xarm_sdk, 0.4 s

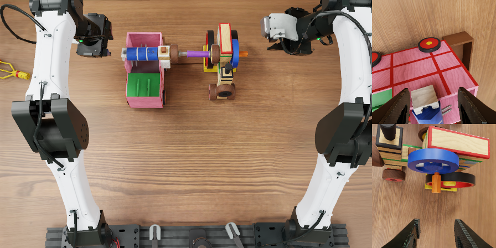R 465 -196 218, 22 54 -81, 96 3 28, 33. L 495 231 166, 23 -25 -94, 96 -12 27, 44. Camera 20 23 905, 32 0 -95, -2 -100 -1
right.set_servo_cartesian([465.2, -195.6, 218.2, 161.1, -30.9, 102.0])
right.set_gripper_position(306)
left.set_servo_cartesian([495.1, 230.5, 165.7, 164.2, 12.5, 79.6])
left.set_gripper_position(405)

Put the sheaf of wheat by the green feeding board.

right.set_servo_cartesian([468.8, -188.8, 157.2, 159.2, -43.0, 104.9])
right.set_gripper_position(311)
left.set_servo_cartesian([503.8, 292.9, 151.8, 164.2, -2.5, 78.6])
left.set_gripper_position(399)
